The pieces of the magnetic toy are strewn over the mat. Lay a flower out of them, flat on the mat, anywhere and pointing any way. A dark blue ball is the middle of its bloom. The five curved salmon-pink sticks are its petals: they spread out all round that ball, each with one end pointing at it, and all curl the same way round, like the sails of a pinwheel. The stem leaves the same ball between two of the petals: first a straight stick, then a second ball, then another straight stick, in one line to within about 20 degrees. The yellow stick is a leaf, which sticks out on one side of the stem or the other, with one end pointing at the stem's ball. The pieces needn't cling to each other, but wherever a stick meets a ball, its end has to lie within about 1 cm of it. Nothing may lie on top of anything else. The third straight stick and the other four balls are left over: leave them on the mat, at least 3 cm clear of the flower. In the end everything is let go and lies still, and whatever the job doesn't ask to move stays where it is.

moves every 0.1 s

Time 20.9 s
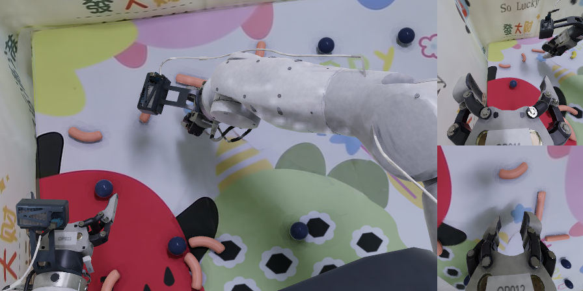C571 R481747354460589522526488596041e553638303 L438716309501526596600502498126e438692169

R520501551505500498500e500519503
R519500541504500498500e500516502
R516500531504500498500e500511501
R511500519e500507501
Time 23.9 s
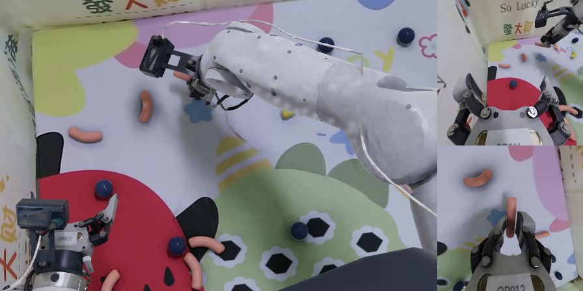C571 R483745369465589530535483592018e551644303 L438716309501526596600502498126e438692169

hold
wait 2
R500500491499505501490
R499500482499511501490
R496499473498515501490
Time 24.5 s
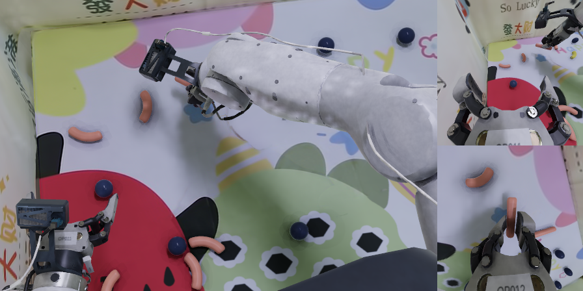C571 R483745365468589533546484587018e552642303 L438716309501526596600502498126e438692169

R496499469497517501490
R496499467497517502490
R496499468498517502490
R496499468498517502490
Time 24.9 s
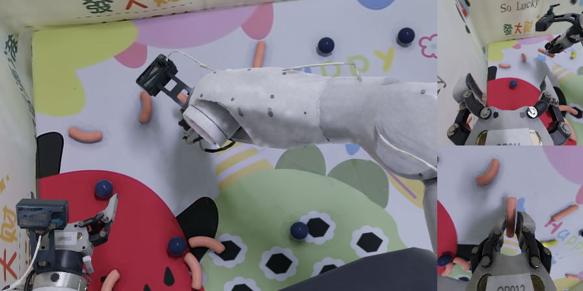C571 R483745353476589538568487572018e553639303 L438716309501526596600502498126e438692169

R495499468498517502490
R495499468498518502490
R495500467498518503490
R495501466498517503490
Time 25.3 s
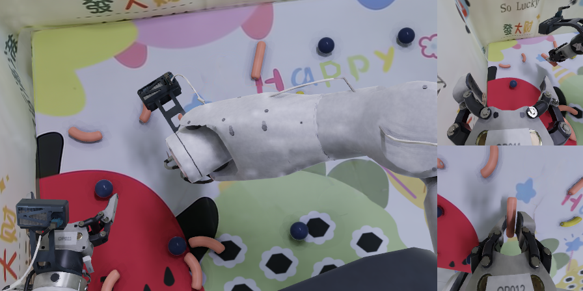C571 R482745341485589542586491550018e554641304 L438716309501526596600502498126e438692169

R495501466498517503490
R494501466498518503490e491505499
R495501466498518503490e478489493
R496498470501517501490
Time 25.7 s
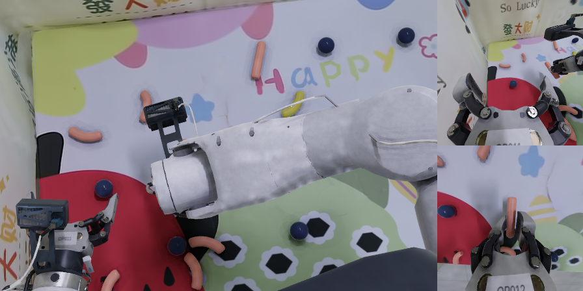C571 R482745327493590542597496524017e550643303 L438716309501526596600502498126e438692169

R498498472501517501490
R496499470500517502490
R496500469500517502490e476491490
R495504471500517503490e471489487
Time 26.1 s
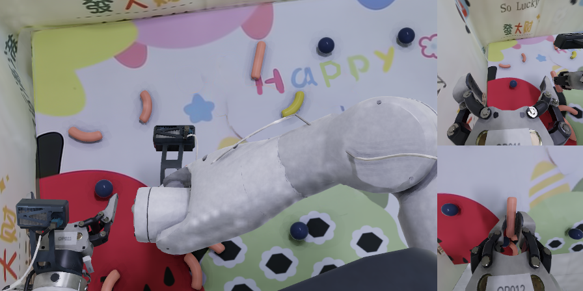C571 R481745314502591542600499497017e543642300 L438716309501526596600502498126e438692169

R497505478503517501490
R499516485502514501490
R498524488501511501490
R501525493500507500490
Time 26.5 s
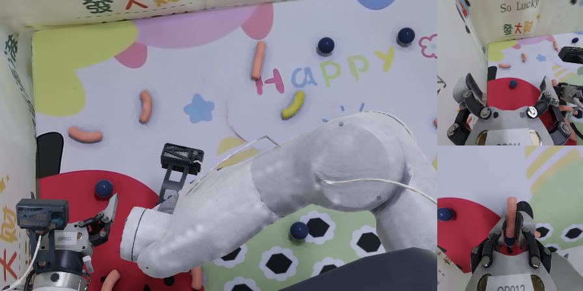C571 R481752308509590542598501478017e536645297 L438716309501526596600502498126e438692169

R498523494e500528501
R499517497e505526503
R500513495
R499507498
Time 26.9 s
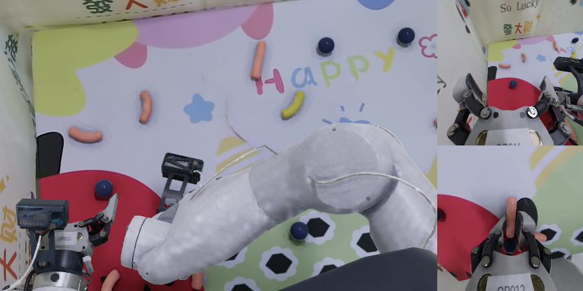C571 R481758306509590542597501477017e536653297 L438716309501526596600502498126e438692169

R499504500
R500502500501500500514e504509502
R500501500501500500512e504508502
R500501499499500500509
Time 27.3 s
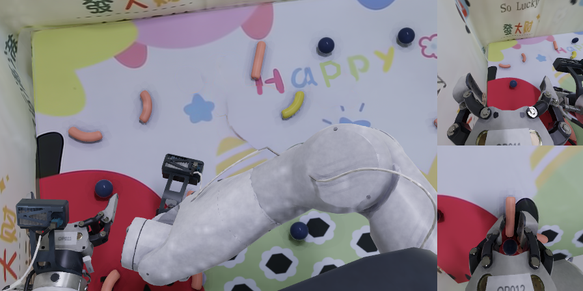C571 R481759306509590543597501477027e536655297 L438716309501526596600502498126e438692169

hold
hold
hold
hold
R500484501
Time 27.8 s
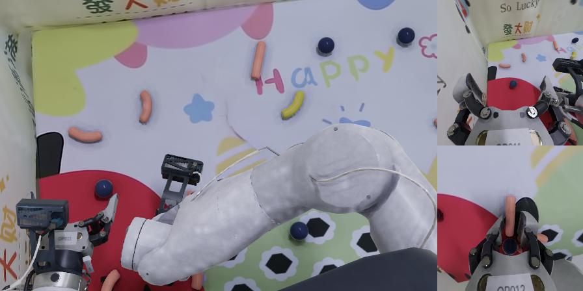C571 R481758306510590542597500477028e537654298 L438716309501526596600502498126e438692169

R500467500
R510458498496497502531
R521458495492494503531
R517475498495497502520
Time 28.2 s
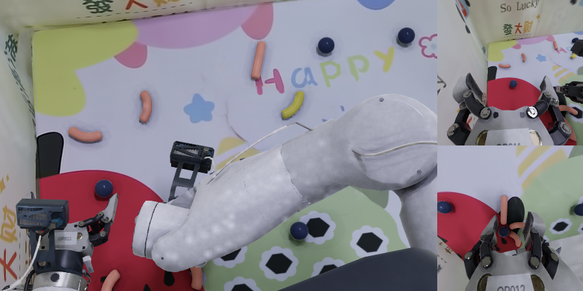C571 R486744306507593537598501481056e546644301 L438716309501526596600502498126e438692169

R504491499499499501505
R500500497
hold
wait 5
R507501502e505498501
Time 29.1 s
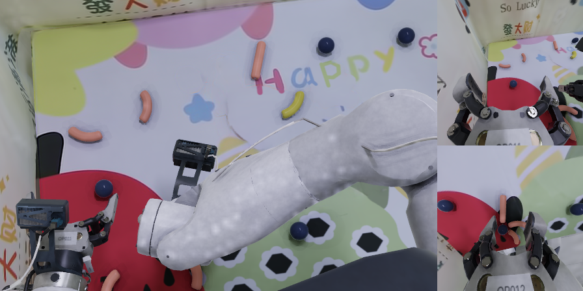C571 R487743305506593536598501481059e549642302 L438716309501526596600502498126e438692169

R526504508500498499500e519491504
R552507513500497498500e537484506
R573509508497497498500e551478505
R582509493494496499500e559475501
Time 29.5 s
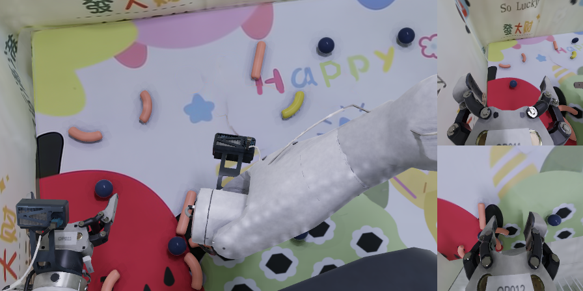C571 R507745308504594534599500487059e563636304 L438716309501526596600502498126e438692169

R580506478491496500500e561476495
R568503464489497501500e556479491
R550500463490498502500e544485489
R529499472493498502500e528491492
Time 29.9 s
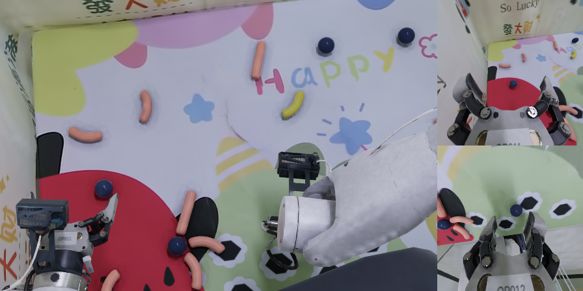C571 R531747296501598521600501491059e583629302 L438716309501526596600502498126e438692169

R512499488497500501500e512496496
R503500498
hold
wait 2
R501512503
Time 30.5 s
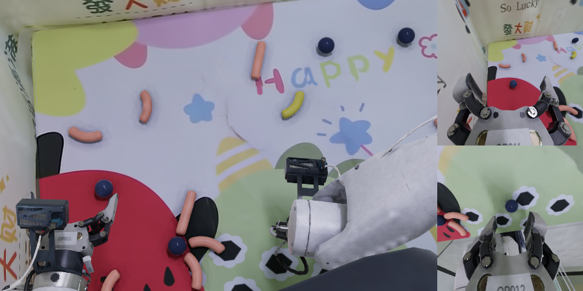C571 R533747295500598519600502491059e585629302 L438716309501526596600502498126e438692169

R501523504
R503528503
R502526503
R501519502
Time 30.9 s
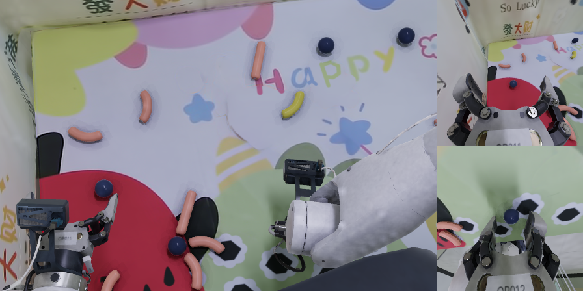C571 R533757296500598519600502491059e583635304 L438716309501526596600502498126e438692169

R501513501
R500506501500499499465
R500503500500499499465
R500501500500500500476
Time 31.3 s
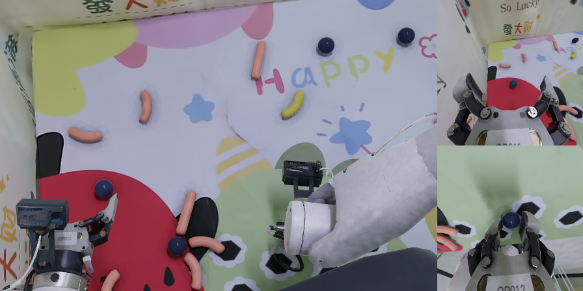C571 R533759296501598519600501492035e582637304 L438716309501526596600502498126e438692169

R500500500500500500490
R500500500500500500490
R500501500500500500490
R500488500
R500474500
R489463507
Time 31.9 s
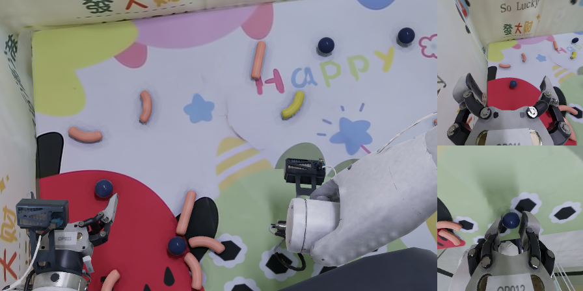C571 R533753296501598518600500491035e583632303 L438716309501526596600502498126e438692169

R479460513e491465490
R483475511e490475493
R494491507
hold
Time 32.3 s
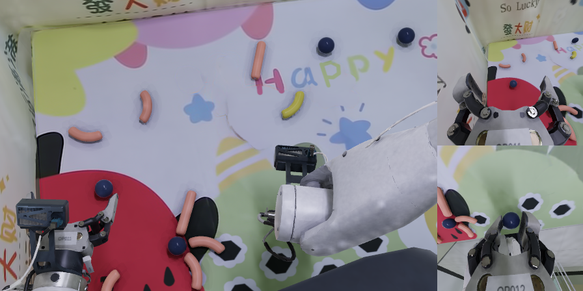C571 R528745299500598519600501491035e580625301 L438716309501526596600502498126e438692169

hold
R490499506
R481499512
R472499517
R470500518e470497501
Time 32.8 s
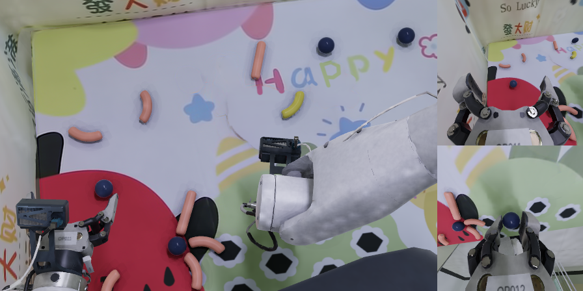C571 R521745303501598518600501491035e575626302 L438716309501526596600502498126e438692169

R468500519e467495499
R469499522
R469499521
R468500519
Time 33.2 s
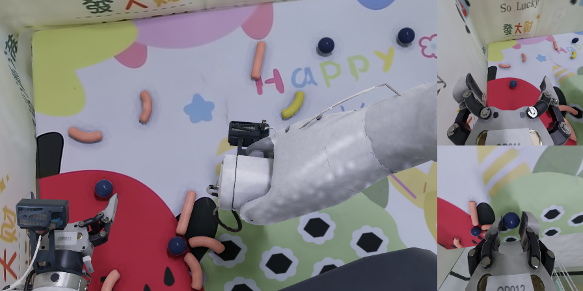C571 R508745311501598519600501491035e563626301 L438716309501526596600502498126e438692169

R468500518e467499495
R468500519e464496492
R470499522
R470499523
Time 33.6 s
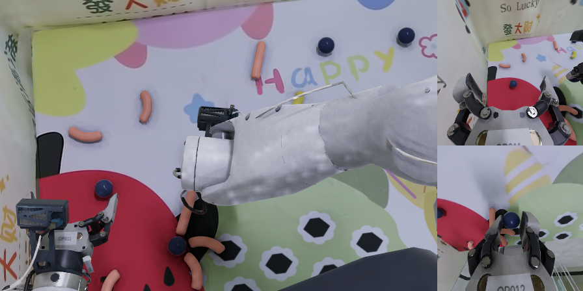C571 R495745318501598519600501492035e551627299 L438716309501526596600502498126e438692169

R471504519
R473507516e475513495
R480517511e477516496
R487524510
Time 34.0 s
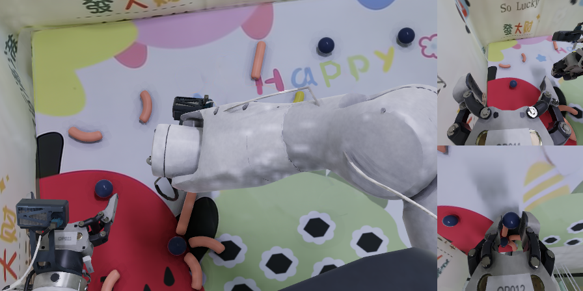C571 R486749323500598519600501492035e542633298 L438716309501526596600502498126e438692169

R495526502
R497523496
R499517496
R499512497
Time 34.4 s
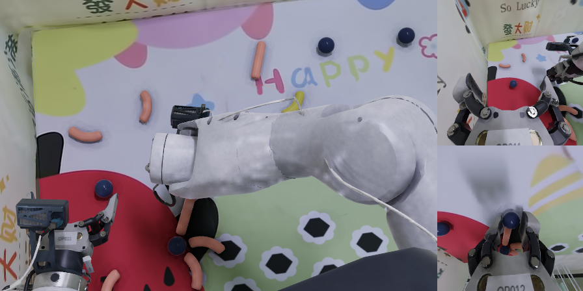C571 R485757322501598519600501491035e539640298 L438716309501526596600502498126e438692169

R499507499
R499504499
R500502500500500500514
R500501500500500500512
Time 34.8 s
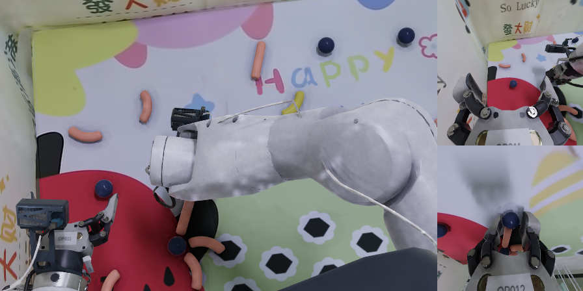C571 R484759322501598519600501491041e539641298 L438716309501526596600502498126e438692169

R500500500500500500508
hold
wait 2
R500484500
R500467500
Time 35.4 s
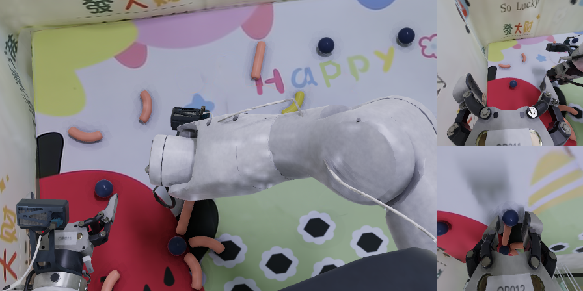C571 R485755322501598519600501491045e540638298 L438716309501526596600502498126e438692169

R505458513506501500500
R511457524512503499500
R509474516508502499500
R502491504
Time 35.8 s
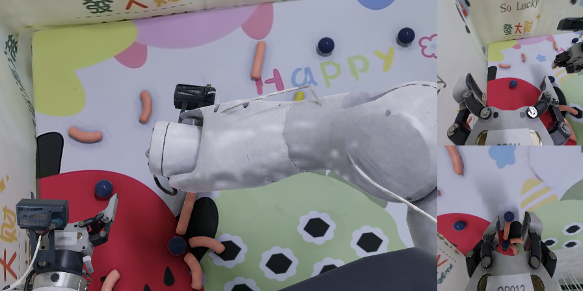C571 R487742328502596529599501489045e543629297 L438716309501526596600502498126e438692169

hold
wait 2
R505502517503501500500e503504503
R520506560510504501500e510514509
R545511606518507500500e518526514
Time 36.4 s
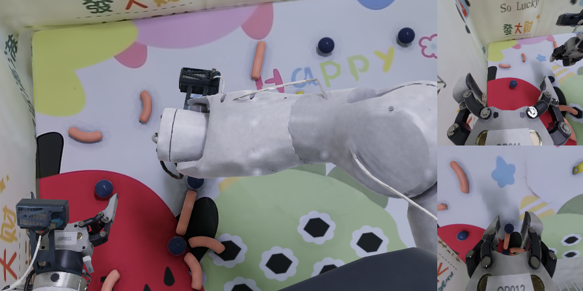C571 R491743344501592538599504488045e545632299 L438716309501526596600502498126e438692169

R572512625522508496500e522534516
R581510608520507493500e521534513
R562507568513505494500e515524508
R528504526505502497500e506511503
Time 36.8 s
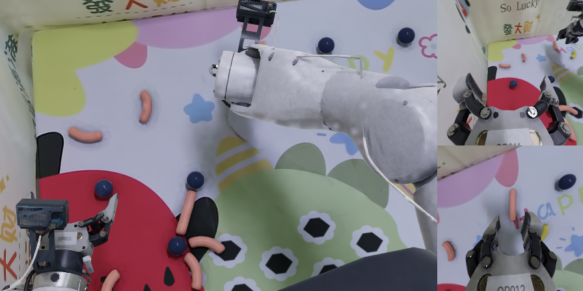C571 R516746381511580559598501481045e552642303 L438716309501526596600502498126e438692169

R505502505
hold
hold
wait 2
R502512506
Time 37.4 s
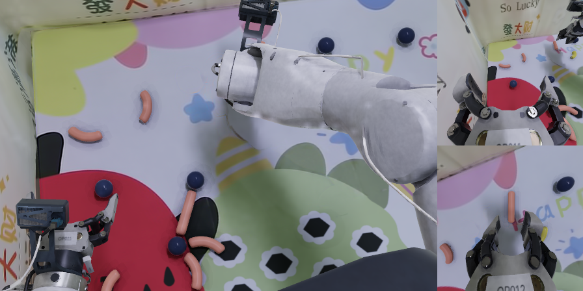C571 R516747382511580559598501481045e552644303 L438716309501526596600502498126e438692169

R503523512
R505528512
R504526512
R503519509
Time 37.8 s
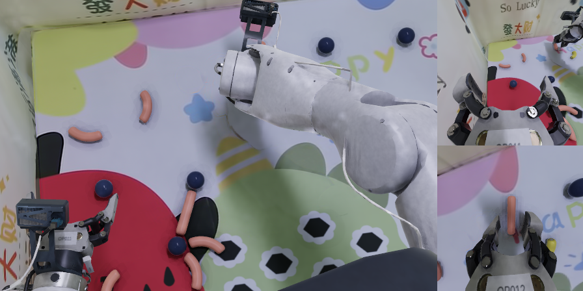C571 R517757387511580559598501481045e549654303 L438716309501526596600502498126e438692169

R502512506
R501505503500500500463
R500502501500500500463
R500500501500500500475
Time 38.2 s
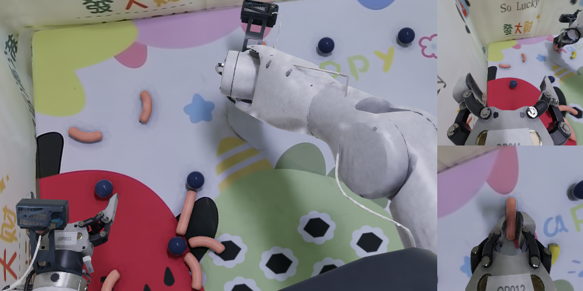C571 R518759388511580559598501481018e548658302 L438716309501526596600502498126e438692169

R500500500500500500492
R500500500500500500492
R500500500500500500492
R500487500
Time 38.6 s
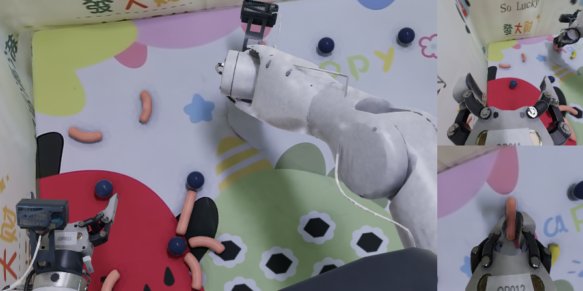C571 R518758388511580559598501481017e549657303 L438716309501526596600502498126e438692169

R500474500
R495462493501502500490
R490459483
R490476486
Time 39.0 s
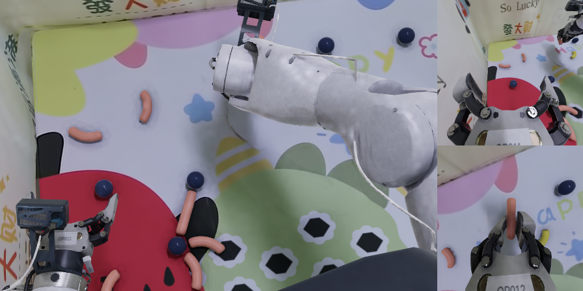C571 R515745384512580559598501480017e550645303 L438716309501526596600502498126e438692169

R497491496
R502500500
hold
hold
R495499491500501500490
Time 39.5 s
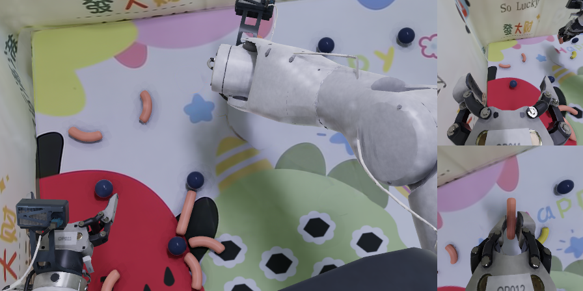C571 R515744383512580559598501480017e550643303 L438716309501526596600502498126e438692169

R489499481
R482500472
R479501469499500500490
R478501468
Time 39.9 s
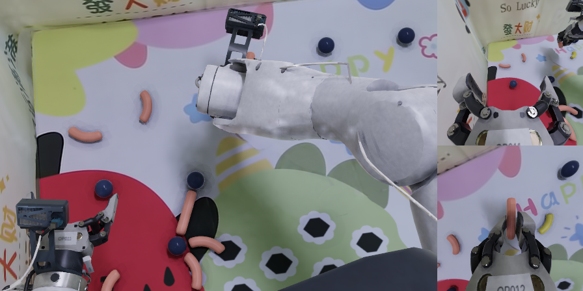C571 R509744373513580559597500478017e549641302 L438716309501526596600502498126e438692169

R478500468
R479500468e486491494
R478500468500500500490e484492493
R479499470
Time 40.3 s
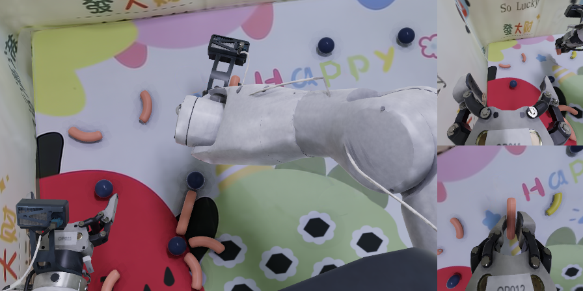C571 R502744360514580559597501477017e545638300 L438716309501526596600502498126e438692169

R479499469
R479500468
R479500468
R480504470499500501490
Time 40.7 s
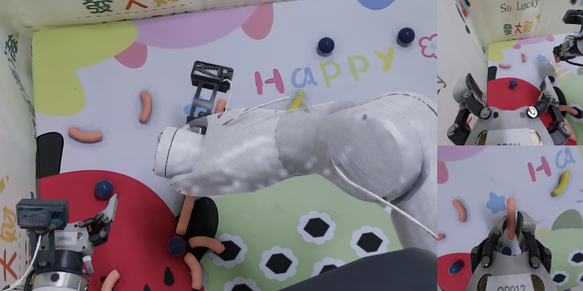C571 R494745348514580559597501476017e540638298 L438716309501526596600502498126e438692169

R481507473
R487517480
R490525484e496528502
R495526490e500531504
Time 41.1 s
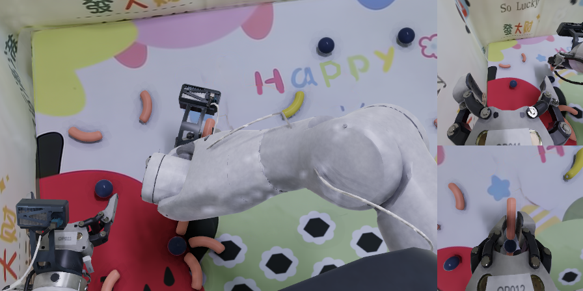C571 R490751340513580559597501477017e537644297 L438716309501526596600502498126e438692169

R497525491
R499518495
R499512497
R499507498e503513502
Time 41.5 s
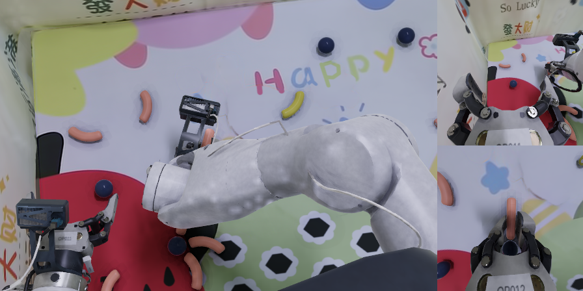C571 R489757338513580558597501477017e537650298 L438716309501526596600502498126e438692169

R499504499e505512502
R499503498500501500514
R499501500500501500512
R499501499500500500508
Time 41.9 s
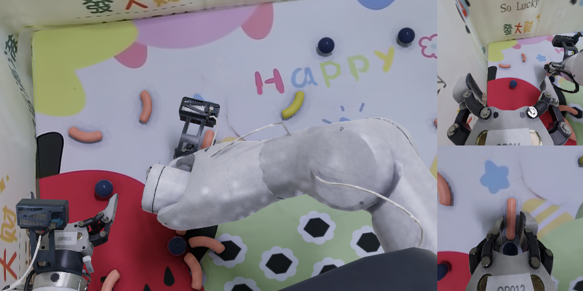C571 R489758338514580559597501476027e538652298 L438716309501526596600502498126e438692169

hold
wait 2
R499484499
R499467500
R511457508498506501518
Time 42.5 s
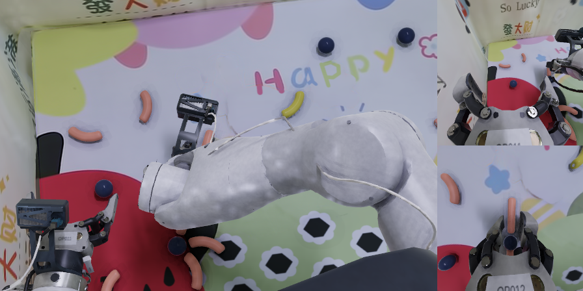C571 R490751337515581557597500475031e539647299 L438716309501526596600502498126e438692169

R523457513496511502518
R516473512498507502511
R504489505
hold
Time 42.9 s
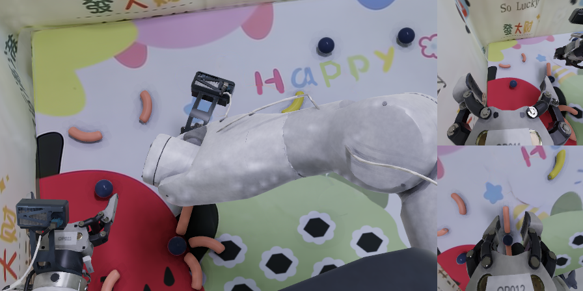C571 R494742341517582554595501468045e545640301 L438716309501526596600502498126e438692169

hold
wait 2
R512501507499503500500e507500502
R539505522496510501500e524498507
R572509536494517503500e544497511
